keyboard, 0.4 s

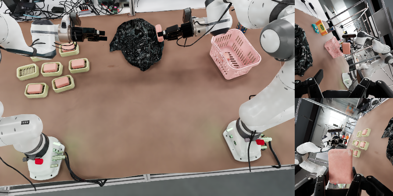R 49 818 766, -98 16 -13, 10 92 38, 55. L -236 810 767, 99 12 2, 12 -89 -44, 83. Camera 1116, -2 90 45, 100 2 0

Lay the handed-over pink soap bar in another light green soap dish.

R> a58 r1 s1 k1 j4 x41 L> d53 r5 w10 k2 q3 l4 x1
